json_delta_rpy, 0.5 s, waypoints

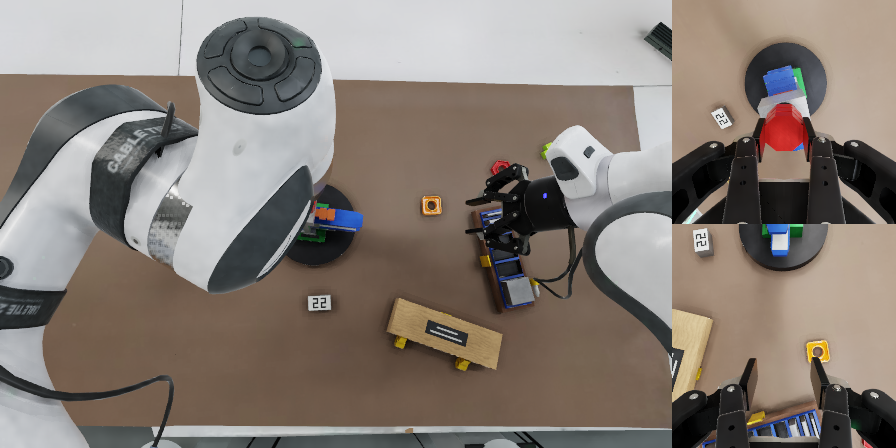R 562 -241 202, 1 44 -90, 99 -9 -4, 49. L 579 51 251, 0 1 -100, 93 -37 0, 36. Camera 459 9 765, 16 -2 -99, 0 -100 2

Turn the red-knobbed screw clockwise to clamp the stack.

{"right": {"position": {"x": -0.1, "y": 0.0, "z": 0.0}, "grip": 0.55}, "left": {"position": {"x": -0.1, "y": 0.3, "z": -13.9}, "rotation": {"roll": -0.5, "pitch": 1.2, "yaw": -49.1}, "grip": 0.00}}
